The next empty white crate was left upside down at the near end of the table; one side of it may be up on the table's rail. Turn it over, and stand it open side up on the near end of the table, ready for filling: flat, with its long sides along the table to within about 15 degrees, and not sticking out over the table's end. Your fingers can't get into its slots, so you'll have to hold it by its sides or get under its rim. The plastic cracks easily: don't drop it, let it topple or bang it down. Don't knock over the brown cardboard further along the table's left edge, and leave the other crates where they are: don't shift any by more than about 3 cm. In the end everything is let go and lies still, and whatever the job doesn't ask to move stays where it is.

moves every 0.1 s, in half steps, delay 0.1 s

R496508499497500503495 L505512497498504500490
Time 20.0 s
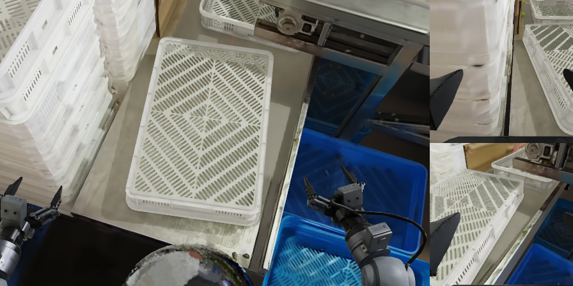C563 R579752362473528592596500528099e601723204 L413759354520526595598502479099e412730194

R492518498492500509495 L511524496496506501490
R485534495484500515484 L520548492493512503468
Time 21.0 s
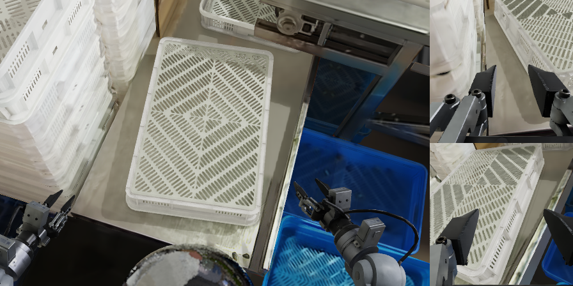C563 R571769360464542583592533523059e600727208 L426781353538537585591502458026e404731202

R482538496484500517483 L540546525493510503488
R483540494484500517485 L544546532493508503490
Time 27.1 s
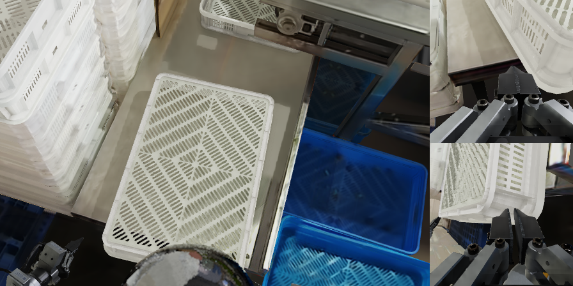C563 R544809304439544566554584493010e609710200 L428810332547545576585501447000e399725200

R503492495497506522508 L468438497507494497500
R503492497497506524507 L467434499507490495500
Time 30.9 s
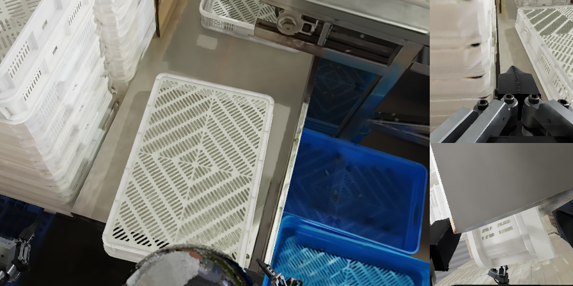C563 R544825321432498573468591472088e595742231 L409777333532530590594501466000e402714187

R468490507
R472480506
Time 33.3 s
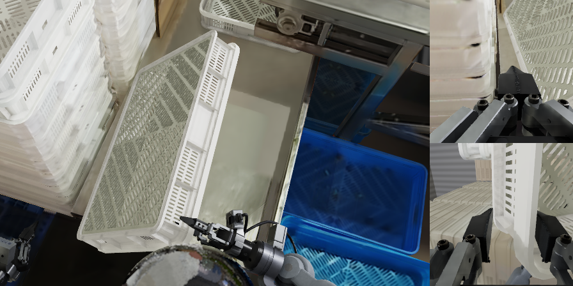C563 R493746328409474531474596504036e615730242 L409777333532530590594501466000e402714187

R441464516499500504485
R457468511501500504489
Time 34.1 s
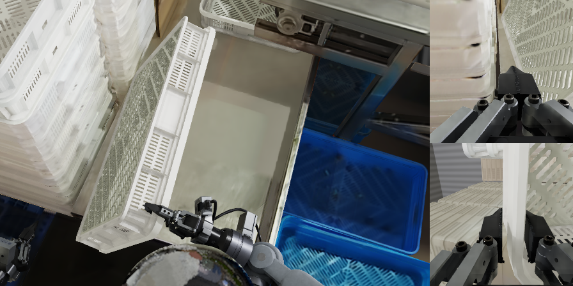C563 R474735333409471531471596504017e606739249 L409777333532530590594501466000e402714187

R461486508500500498483
R468490507500500500485
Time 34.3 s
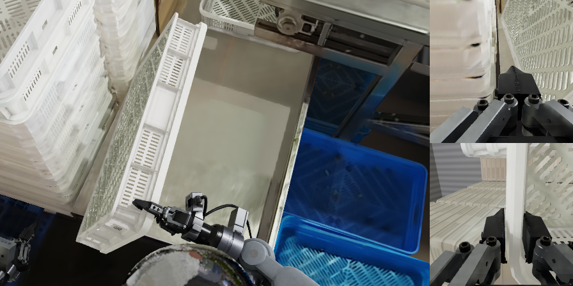C563 R470733334409471531471596504015e603741250 L409777333532530590594501466000e402714187

R470492506500500500486
R476496507498502498488
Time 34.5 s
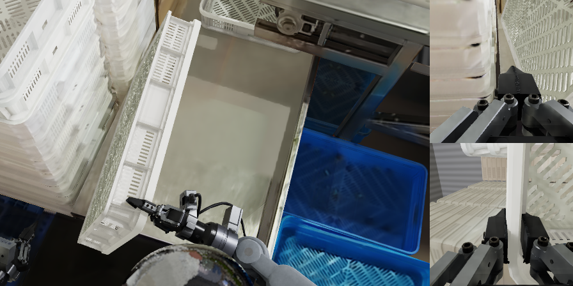C563 R467732334410470530470595504011e601743251 L409777333532530590594501466000e402714187

R482500506498502498489
R487500505500502498489
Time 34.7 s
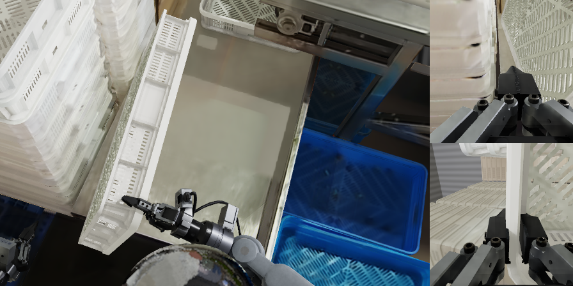C563 R465731334409471531471596504011e599744251 L409777333532530590594501466000e402714187

R487500505500500498489
R485498505
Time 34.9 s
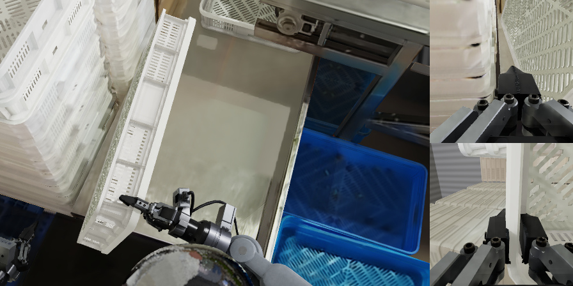C563 R464731335409471531471596504011e598744252 L409777333532530590594501466000e402714187

R485496503
R487496501
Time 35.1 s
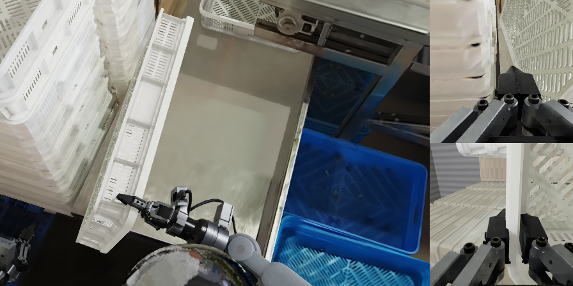C563 R462731335409472531472596504011e597745252 L409777333532530590594501466000e402714187

R494498501
hold
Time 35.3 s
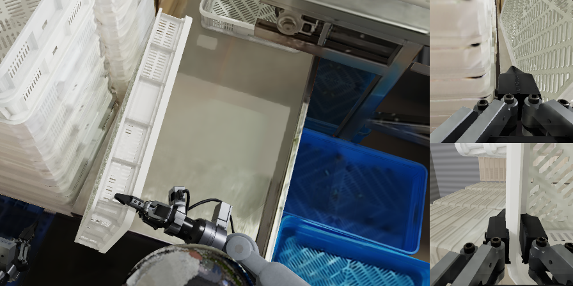C563 R462731335409472531472596504011e597745252 L409777333532530590594501466000e402714187

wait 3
R512496501
R524492501499502496490
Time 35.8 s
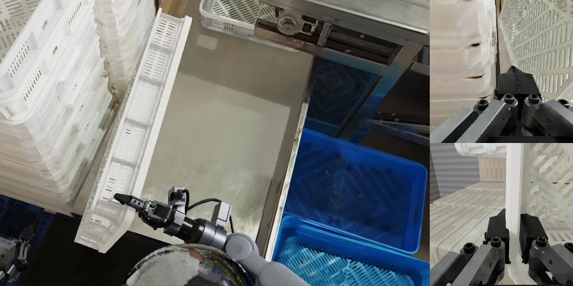C563 R462731335409472531472596504011e598744252 L409777333532530590594501466000e402714187

R551488503498502491490
R571484503498504491490
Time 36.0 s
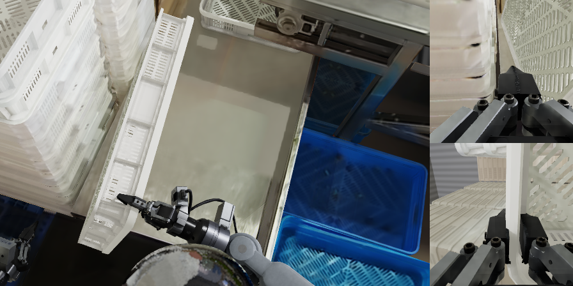C563 R466731335408475531475597503011e602742251 L409777333532530590594501466000e402714187

R556486504499504494490
R554484504500504492490
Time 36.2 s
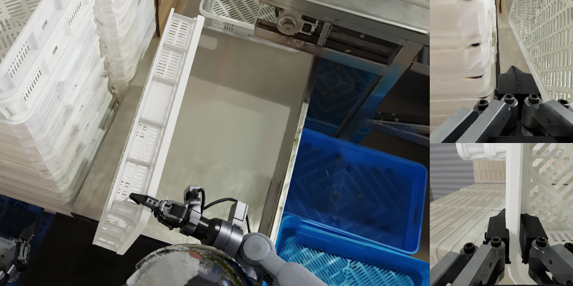C563 R472730336408478533478597502011e607738250 L409777333532530590594501466000e402714187

R565480502500504492490
R562482505500504492490
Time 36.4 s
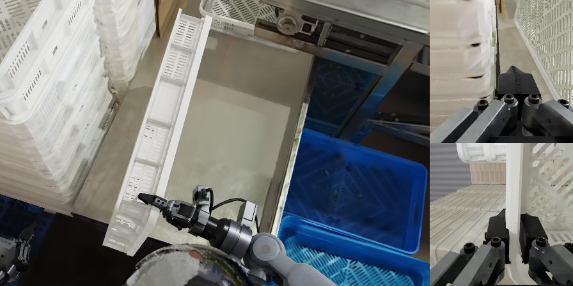C563 R478729336408482534481598502011e612734249 L409777333532530590594501466000e402714187

R562480507498506489490
R569480505499508487490
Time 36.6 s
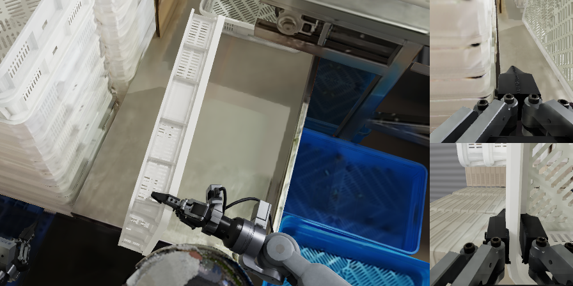C563 R484729336407486535485599501011e618728247 L409777333532530590594501466000e402714187

R562482507500508490490
R559486511499506487490
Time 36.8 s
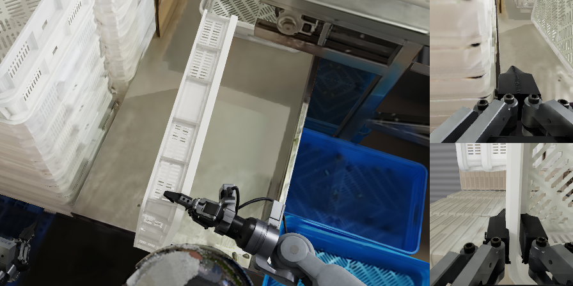C563 R491728337408491538490599500011e624721246 L409777333532530590594501466000e402714187

R565486512495508485490
R558490515497508485490e541430490
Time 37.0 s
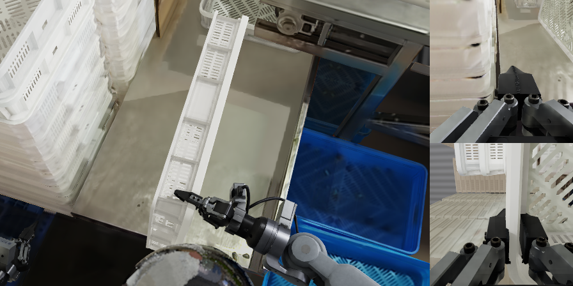C563 R497728338409496540495600498011e628714246 L409777333532530590594501466000e402714187

R553492522496506479490e538426502
R553490530494506472490
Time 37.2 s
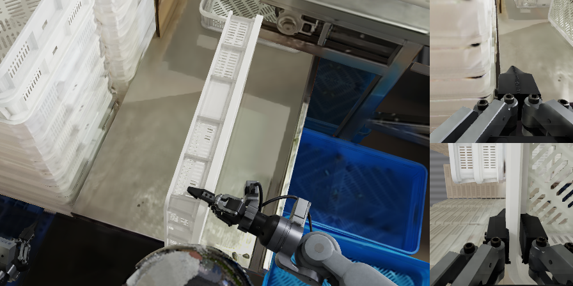C563 R502728340409504542502600496011e633706246 L409777333532530590594501466000e402714187

R532496542491504465490
R503504544489502465490
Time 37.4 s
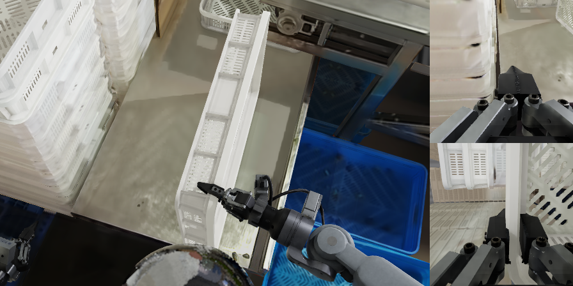C563 R507729344412517544515599492011e636700249 L409777333532530590594501466000e402714187

R469508538492500470490
R447516536493500474490
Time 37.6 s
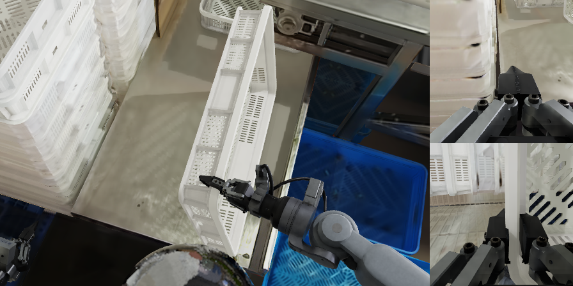C563 R505731348415530543527596488011e634704253 L409777333532530590594501466000e402714187

R452510524495500485490
R451510520495500487490
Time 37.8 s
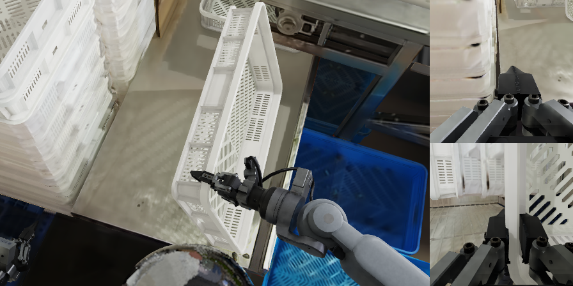C563 R499732351417536542534593486011e630712258 L409777333532530590594501466000e402714187

R444520523493500484490
R437520525493500484490
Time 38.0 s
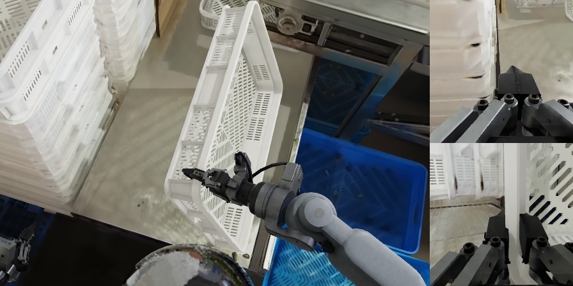C563 R494735353419542541539591484012e624719265 L409777333532530590594501466000e402714187

R437524525494500482490
R436528523494500482490
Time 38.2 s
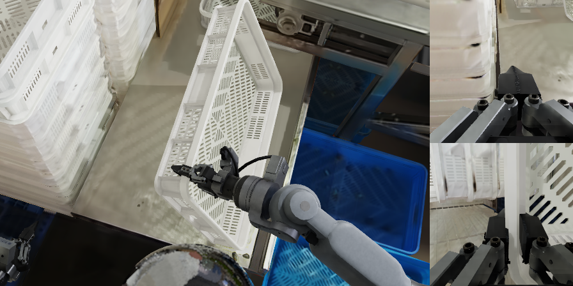C563 R488737355422549540546587482012e617726272 L409777333532530590594501466000e402714187

R434528523492500482490
R458518513494500490490
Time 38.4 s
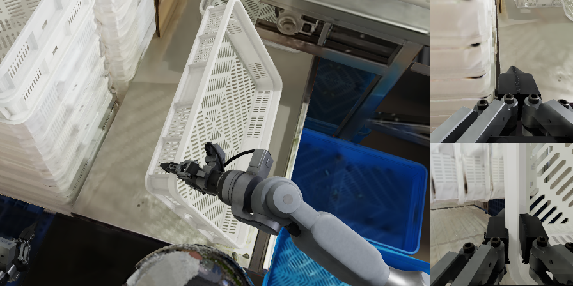C563 R481740357426555539551583480012e610730280 L409777333532530590594501466000e402714187

R462520516496500491490e444526541
R453532519493500484490e427528552
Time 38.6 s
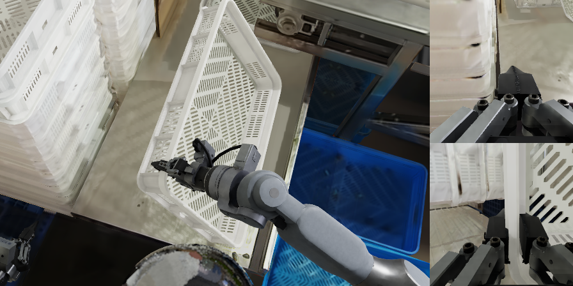C563 R478742359428558538554582479012e604733285 L409777333532530590594501466000e402714187

R438536521492500482490
R462522514494500489490
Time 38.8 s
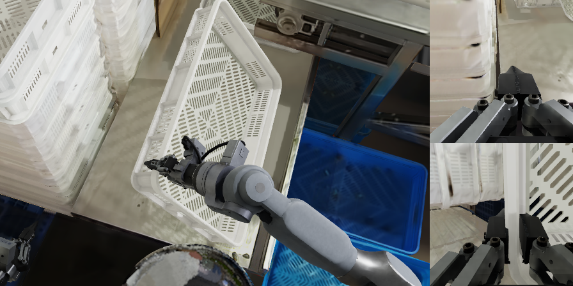C563 R471745361432563537559577477012e597736290 L409777333532530590594501466000e402714187

R465526513494500489490
R455538517493502484490
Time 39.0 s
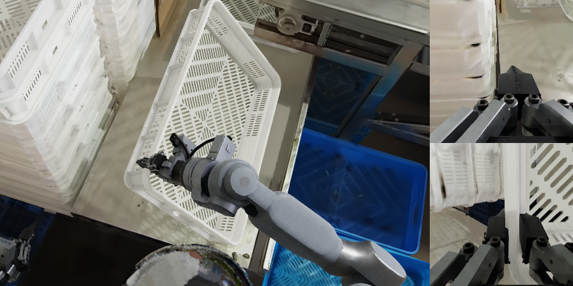C563 R468748362434566536562574477012e591736295 L409777333532530590594501466000e402714187

R444546521494502482490
R466530513494500489490
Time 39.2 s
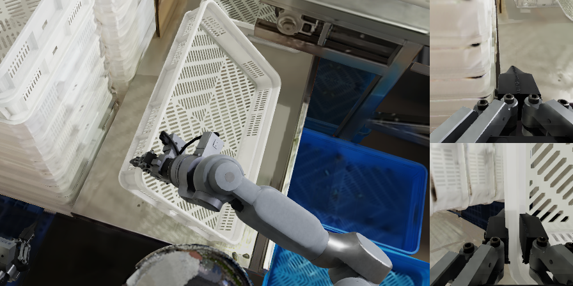C563 R462752364439571535567570475012e585737299 L409777333532530590594501466000e402714187

R477540511494500489490
R475554513493502484490
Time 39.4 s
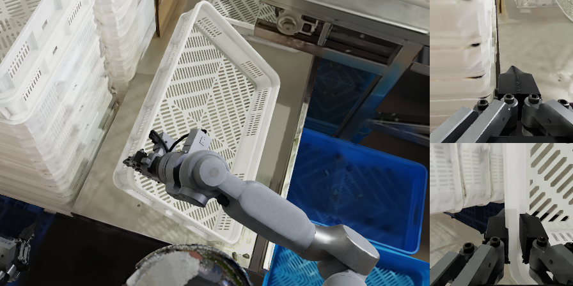C563 R460755365441573534569567474012e580737302 L409777333532530590594501466000e402714187

R471564512492500482490
R486574509492502482490
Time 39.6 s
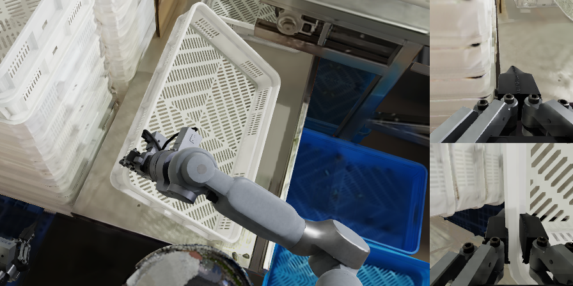C563 R456760366445577532573563473012e575736305 L409777333532530590594501466000e402714187

R500584508490502479490e480484526
R507590506491502477490e483480529
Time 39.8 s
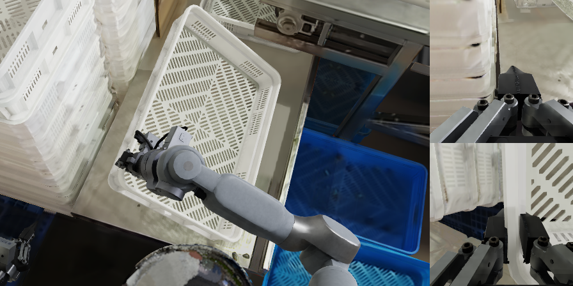C563 R455767367450581530577558472014e572735308 L409777333532530590594501466000e402714187

R509586506492502478486
R507584504492502480486
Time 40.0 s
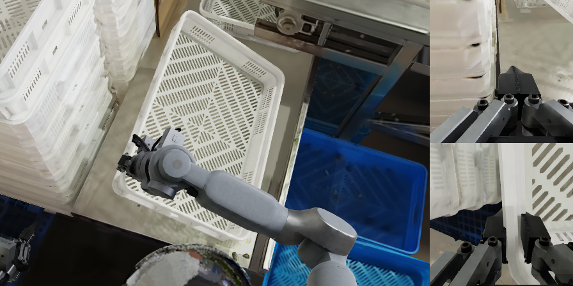C563 R455775367456585528581551471015e570734310 L409777333532530590594501466000e402714187

R509584504492502482486
R509556504494502489490e492484519
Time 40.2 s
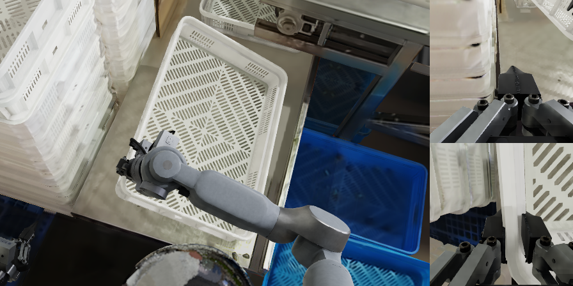C563 R455782368462589526584545469016e567733311 L409777333532530590594501466000e402714187

R508556502494502489490e491482523
R505564505495500487490
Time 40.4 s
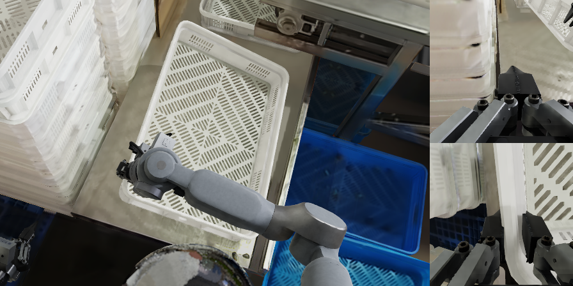C563 R455787368465590525585542468017e566732313 L409777333532530590594501466000e402714187

R507576504493502484490
R508578502493502484490
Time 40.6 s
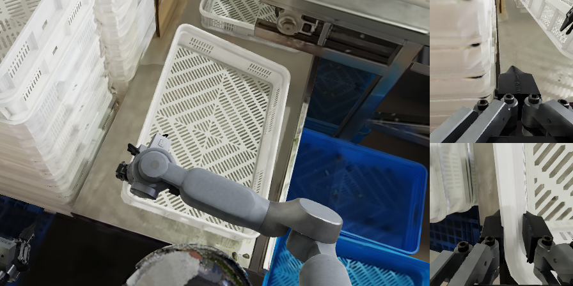C563 R455794368470592523587537468018e563732314 L409777333532530590594501466000e402714187

R508578502493502484490
R506558499494502489490e476488515
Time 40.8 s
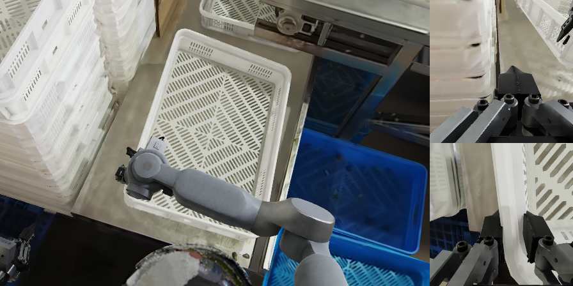C563 R455801368475594522589531467019e560731314 L409777333532530590594501466000e402714187

R506552501494502490490e478486516
R505550505496502489490
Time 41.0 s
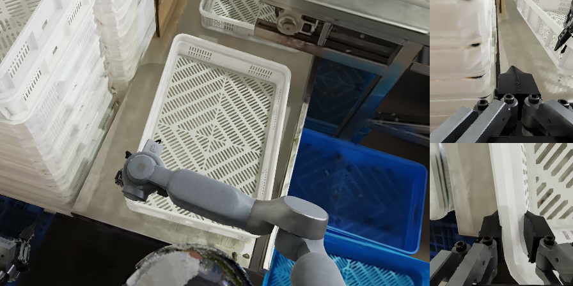C563 R456806368478595520590528466020e557731315 L409777333532530590594501466000e402714187

R504538501497502493490
R504534499497500495490
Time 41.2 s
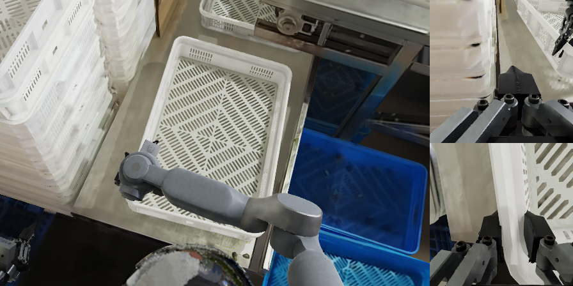C563 R456809368481596520591525466020e554730316 L409777333532530590594501466000e402714187

R504536499497500493490
R505532497497502495490e484490509
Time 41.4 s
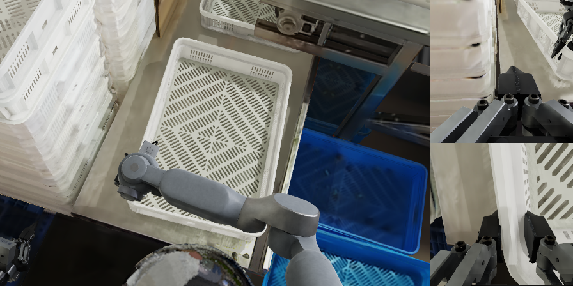C563 R456812369483597519591522466021e553730316 L409777333532530590594501466000e402714187

R503526497497502497490e488490510
R502522500497502497490
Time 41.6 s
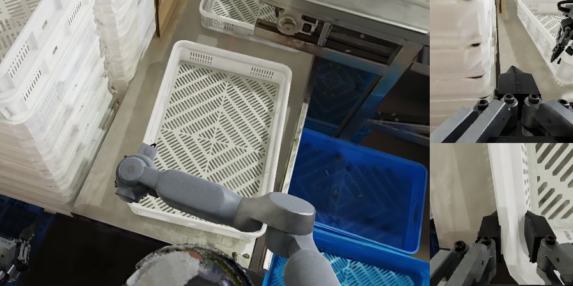C563 R456815368484597519592521466021e551729317 L409777333532530590594501466000e402714187

R502522500497500495490
R500514498
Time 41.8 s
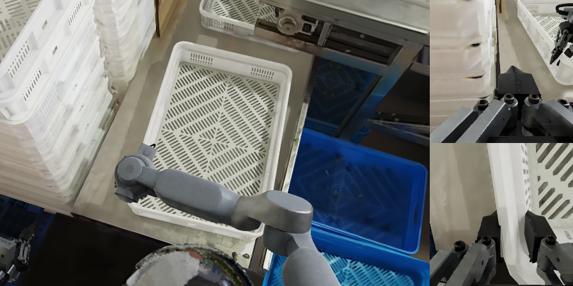C563 R456817369486597518592519466021e550729317 L409777333532530590594501466000e402714187

R502512498
R502514500498502500490
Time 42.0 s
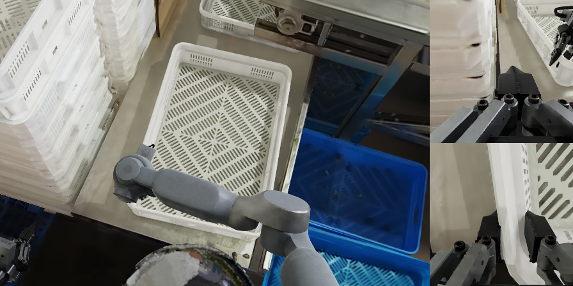C563 R456818369487598518592519466021e549729317 L409777333532530590594501466000e402714187

R500518498e490492506
R500516498498502498490e490492508
